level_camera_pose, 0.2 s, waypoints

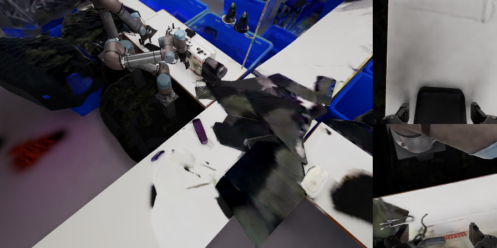R -26 1137 1137, 10 99 5, -50 1 87, 87. L -428 1350 1647, 25 95 -20, 62 0 78, 87. Camera 1360, -1 89 45, 100 1 0
R493784534510599505450501587087 L393837662525595480562500578087

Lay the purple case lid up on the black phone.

R493784534510599505450501586088 L393830662525595480562500578088
